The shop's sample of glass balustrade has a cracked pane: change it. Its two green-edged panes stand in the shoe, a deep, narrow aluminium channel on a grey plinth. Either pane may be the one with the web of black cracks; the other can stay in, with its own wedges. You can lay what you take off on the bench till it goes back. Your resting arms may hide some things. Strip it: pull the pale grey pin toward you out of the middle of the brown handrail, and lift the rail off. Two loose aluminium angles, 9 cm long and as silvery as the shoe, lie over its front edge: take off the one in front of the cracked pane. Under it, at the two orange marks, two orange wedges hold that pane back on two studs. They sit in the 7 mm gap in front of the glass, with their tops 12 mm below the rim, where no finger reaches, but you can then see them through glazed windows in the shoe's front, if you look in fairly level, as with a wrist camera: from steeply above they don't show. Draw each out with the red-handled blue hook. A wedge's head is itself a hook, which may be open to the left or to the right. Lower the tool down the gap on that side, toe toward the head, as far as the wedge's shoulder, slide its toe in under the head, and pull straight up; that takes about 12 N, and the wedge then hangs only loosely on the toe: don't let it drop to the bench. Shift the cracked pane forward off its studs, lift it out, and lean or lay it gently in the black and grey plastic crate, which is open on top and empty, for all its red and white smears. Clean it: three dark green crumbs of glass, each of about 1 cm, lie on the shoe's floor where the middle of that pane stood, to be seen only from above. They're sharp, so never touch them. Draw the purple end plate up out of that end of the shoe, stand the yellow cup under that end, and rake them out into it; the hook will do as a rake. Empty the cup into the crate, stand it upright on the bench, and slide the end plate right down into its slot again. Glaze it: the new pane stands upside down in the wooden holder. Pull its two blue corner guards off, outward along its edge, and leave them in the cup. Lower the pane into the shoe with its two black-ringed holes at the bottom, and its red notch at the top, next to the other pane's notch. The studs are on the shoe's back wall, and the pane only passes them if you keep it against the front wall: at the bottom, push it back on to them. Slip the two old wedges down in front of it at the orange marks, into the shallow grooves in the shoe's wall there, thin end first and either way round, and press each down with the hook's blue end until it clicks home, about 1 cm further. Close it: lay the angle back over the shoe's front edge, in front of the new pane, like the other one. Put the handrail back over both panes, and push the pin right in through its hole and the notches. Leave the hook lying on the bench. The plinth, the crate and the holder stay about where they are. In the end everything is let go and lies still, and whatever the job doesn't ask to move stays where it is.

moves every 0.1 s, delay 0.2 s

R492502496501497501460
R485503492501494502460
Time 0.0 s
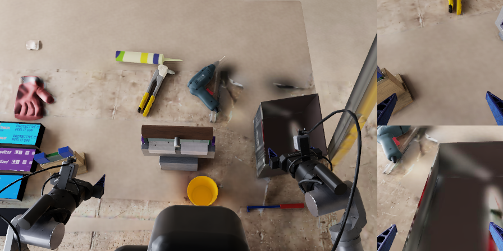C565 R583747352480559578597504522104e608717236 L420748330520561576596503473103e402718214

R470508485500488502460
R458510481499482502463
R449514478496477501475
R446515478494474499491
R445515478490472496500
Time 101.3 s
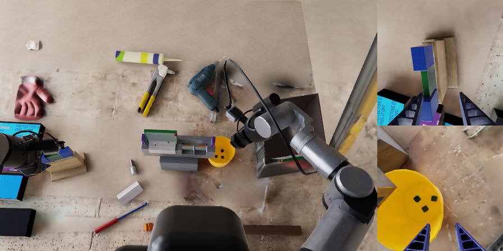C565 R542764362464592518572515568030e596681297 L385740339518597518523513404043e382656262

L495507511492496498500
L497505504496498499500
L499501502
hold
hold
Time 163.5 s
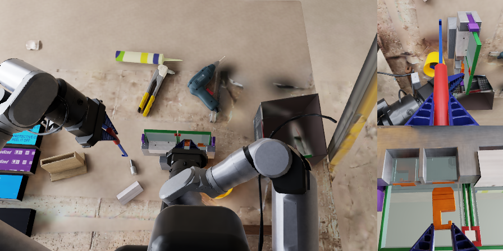C565 R501736352504566575400500504020e552658309 L454691336534594498505500600016e399638281

hold
R500502503500500501508
R500504505500500502500
R500506503
R500507501499500501500
R499507500496500500500
R499507501493500500500
R499503501495500501500
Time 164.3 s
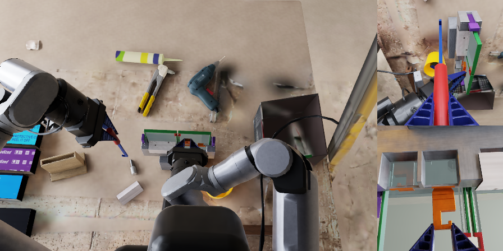C565 R501739353503568573400500504020e553659309 L454691336534594498505500600016e399638281

hold
hold
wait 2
R500504499498500500490
R500508500496500500490
R500512500
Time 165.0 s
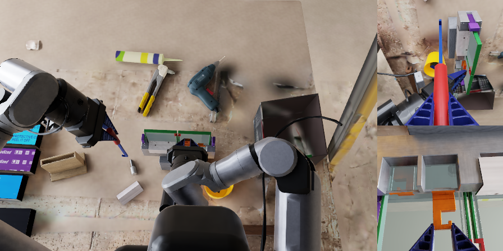C565 R501740354502572569400499504020e554659310 L454691336534594498505500600016e399638281

R500513499
R499513499e493501500
R500513499e493501500
R500508499500499500515
R500505498500500500515
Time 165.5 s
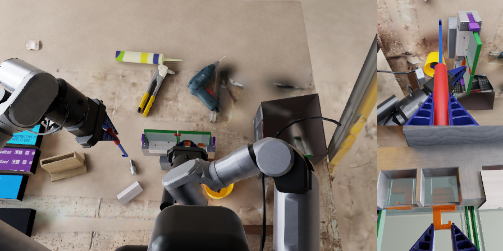C565 R501745354502573568400499504020e554660310 L454691336534594498505500600016e399638281

R500502499500500500510
hold
hold
hold
hold
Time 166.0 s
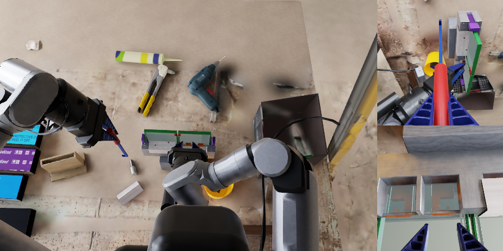C565 R501746353502573568400499504033e557659309 L454691336534594498506500600016e399640282

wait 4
R499492492 L507501498501504498490
R499485486 L513502497501507496490
R502482482498498511527 L524510498500510494490
R508483480496496522527 L533516499499512492490e503525522
R517492479494496528514 L543523504495508491490
R520498478493496530500 L549526508491504490490
R527504477490498530500 L553518514490496495490
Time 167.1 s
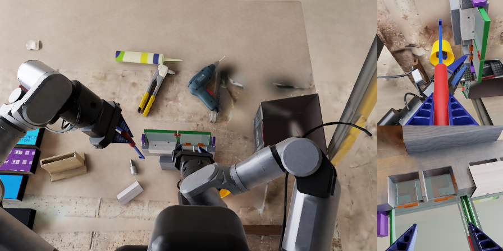C565 R503738346478573564404471500060e575658303 L468697336544589490521500598016e403645289

R529506476489500530500e584524442 L554508519490489499490
R534508475487503528500e570520434 L554497522499489505490
R537510473485505527500 L550492522506490511490
R541511472483508524500 L539493521510495511490
R546516470479511520500 L525500522511499510490
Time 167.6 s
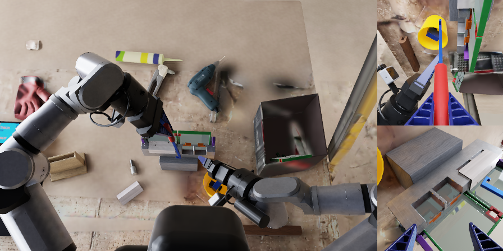C565 R520741332437561549438423516060e614663275 L498701346541591491506507600016e422649303

R547517468477513515500 L511507519507499505490
R548519466475514511500 L504509514
R545518467475514507500 L498508509
R544519469476514504500 L500503503
R539518471477514502500
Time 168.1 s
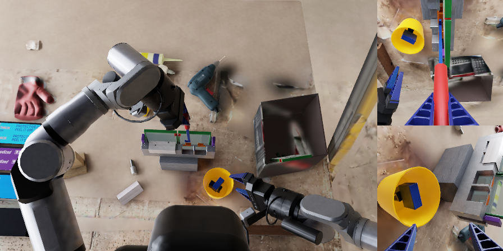C565 R542749316433564538464427559060e623658253 L502703353534594499505500600016e433646306

R537518471478512500500
R540520468475512498500
R543523467474514497500
R541523468476513497500
R539524468477512497500
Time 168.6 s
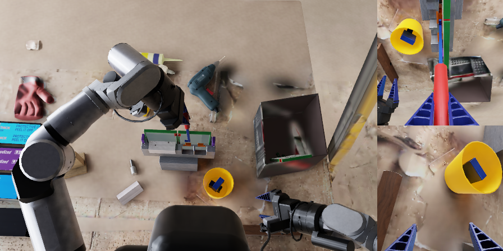C565 R562760298440577521484464592060e622650247 L502703353535594499505499600016e433647306

R531523475481510496500
R522522481484508497500
R509517490490505499500
R502514497494503499500
R499507500497501500500
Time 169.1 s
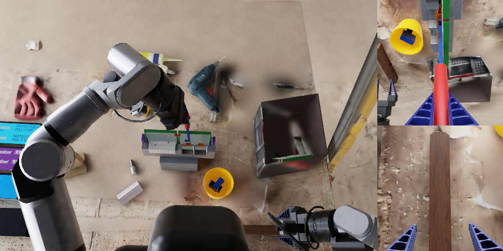C565 R576771285447585503500496600060e622652247 L502703353535594499505499600016e433647306

R500501502
R500500502
R499500502
R499500502
R499499502
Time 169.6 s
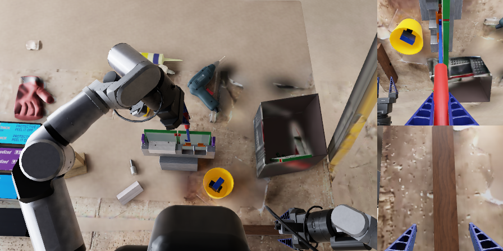C565 R576773285447585501501500600060e623655249 L502703353535594499505499600016e433647306

R499499502
R499500502
R499500502
R499499502
R499499502
R499500502
R499500502
R499499502 L502504500500501503490
R499499502 L504508500500501505490
R499500502 L503511500500501503490
R499500502 L500514500
R499499502 L499514500
R499499502 L498511500
R499500502 L498508500
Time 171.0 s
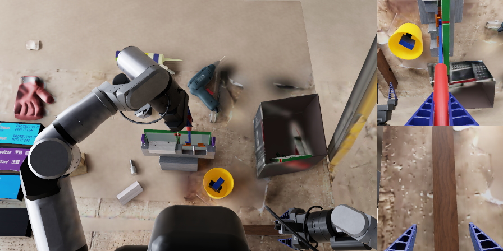C565 R576773285447585501501500600060e623655249 L504709353531595499506499600016e436648307

R499500502 L498509500
R499499502 L498511500
R499499502 L498510500
R499500502 L498506499
R499500502 L498505499
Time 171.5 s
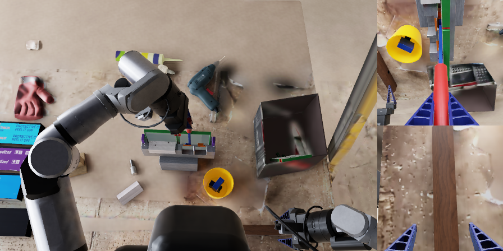C565 R576773285447585501501500600060e623655249 L504712353531595499506499600016e435649307

R499499502 L497505499
R499499502 L497505499
R499500502 L497505499
R499500502 L497505500
R499500502 L497505500
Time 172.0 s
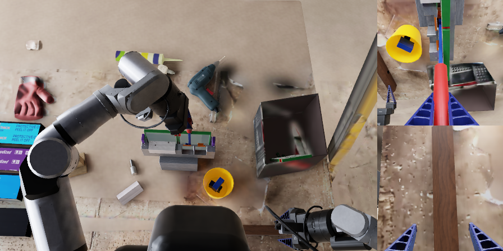C565 R576773285447585501501499600060e623655249 L504712353531595499506499600016e436649307

R499500502 L498505499
R499499502 L498505499
L497505499
L497505499
L498505499
L498505499
L497495499
L497486499
L506479500
L515478500
L523487498
L528495499
L521505498
